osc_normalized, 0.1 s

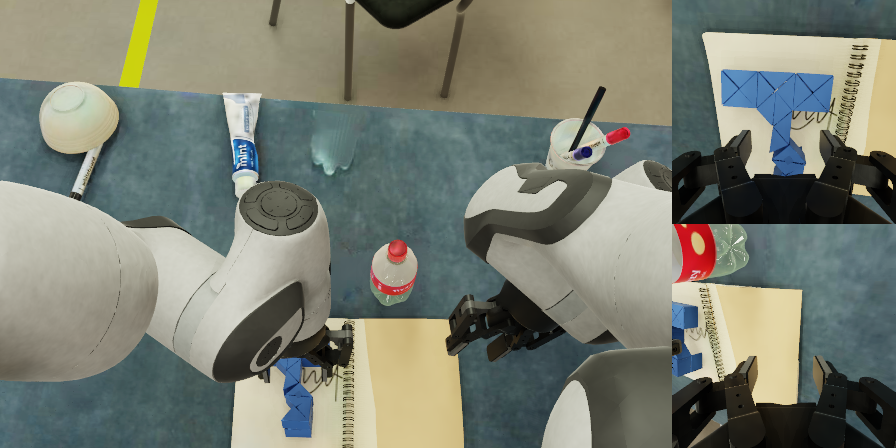R 311 -222 74, -22 41 -89, 2 -91 -42, 50. L 276 -5 61, -20 -1 -98, 7 -100 0, 60. Camera 48 -63 1008, 41 2 -91, 4 -100 0

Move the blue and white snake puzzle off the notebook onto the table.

[0.000, 0.000, 0.000, 0.000, 0.000, 0.000, -0.18, 0.001, 0.000, -0.029, 0.000, 0.000, 0.000, -0.31]
